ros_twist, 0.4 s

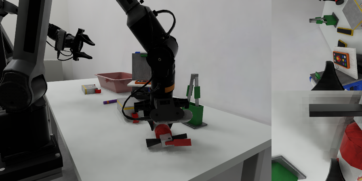R 322 -355 31, 27 29 -92, -84 53 -8, 43. L 268 64 237, 44 -83 -34, -16 30 -94, 54. Camera -6 -723 243, 53 82 -22, 84 -55 0

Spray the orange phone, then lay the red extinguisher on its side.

right_twist: {linear: {x: 0.000, y: 0.000, z: 0.002}, angular: {x: 0.00, y: 0.00, z: 0.00}}
right_gripper: {position: 0.000}
left_twist: {linear: {x: 0.000, y: 0.000, z: 0.000}, angular: {x: 0.01, y: 0.00, z: 0.00}}
left_gripper: {position: 0.054}
